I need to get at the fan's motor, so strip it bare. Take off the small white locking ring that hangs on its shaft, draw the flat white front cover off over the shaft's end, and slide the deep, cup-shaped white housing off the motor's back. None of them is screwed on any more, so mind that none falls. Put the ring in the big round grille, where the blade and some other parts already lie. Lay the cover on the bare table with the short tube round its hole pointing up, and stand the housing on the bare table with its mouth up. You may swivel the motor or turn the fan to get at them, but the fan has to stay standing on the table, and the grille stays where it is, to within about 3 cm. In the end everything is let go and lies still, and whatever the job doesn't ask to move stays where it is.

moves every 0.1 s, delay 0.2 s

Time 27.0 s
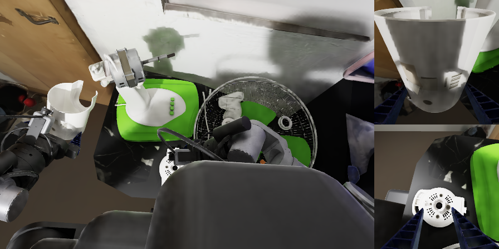C576 R494705268433573488492508599051e589648234 L413679297514568572590522461100e394607187

L516502490510493492490e532514475
L515499492509494493490e527510481
L511498495507495495490e520507487
L507500496503497497490e512504493
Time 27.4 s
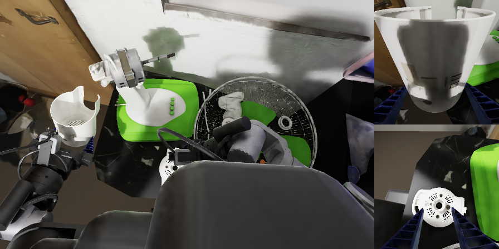C576 R494705268433573488492508599051e589648234 L421680293513552584595516475100e408614174

L503500498e505501497
hold
hold
hold
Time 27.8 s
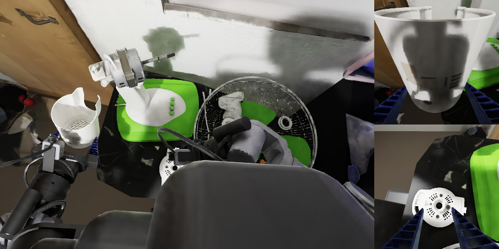C576 R494705268433573488492508599051e589648234 L423680292512548587597514479100e413616171

hold
L500502500e500501500
L499508500501499499490e502504501
L498516499503497497490e503508502
L498525496504496496490e505511503
L501532492504496495490e506513504
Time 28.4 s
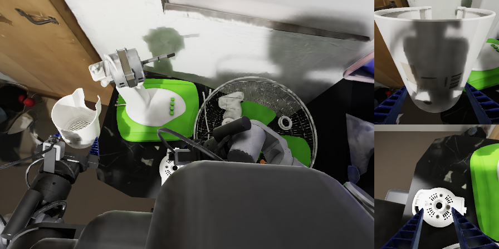C576 R494705268433573488492508599051e589648234 L423682292511546588597513481100e413617171

L505537488504496495490e507515505
L510540484504497494490e507517506
L517541480504498494490e509518506
L523540477504500495490e510518507
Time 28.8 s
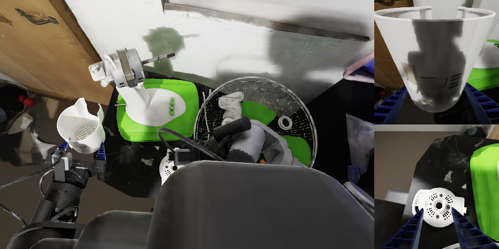C576 R494705268433573488492508599051e589648234 L424694288510539592599507487100e416623173

L528536474504501496490e509517507
L531531472504502496490e509515507
L532525472504503496490e509514507
L530519474503503497490e508512506
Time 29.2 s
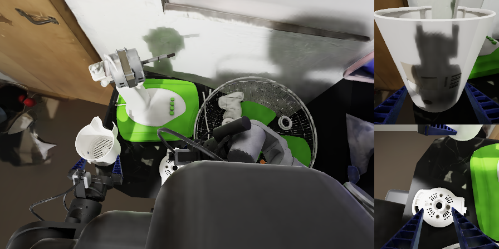C576 R494705268433573488492508599051e589648234 L432707280511532594599502487100e420629175

L526514477503503497490e507510505
L520509483502503498490e505508504
L512506490e502504503
L505502497e501502502
